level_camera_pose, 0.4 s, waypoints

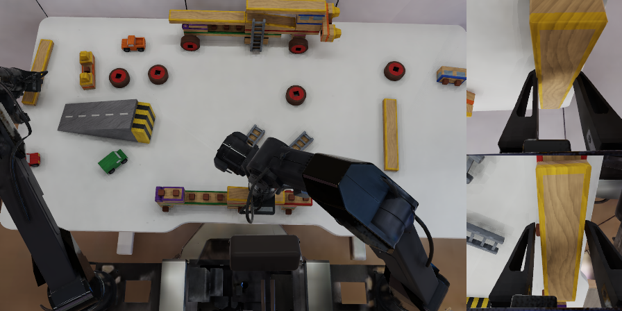R 64 879 202, 0 100 0, -2 0 -100, 45. L -514 935 521, 5 87 49, -100 1 10, 31. Camera 954, 0 95 32, 100 0 0
R516720300500600500498500400045 L371734380505587549400501510031

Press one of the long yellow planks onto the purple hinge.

R517711300499600500507500400049 L373727381506587549401500513000
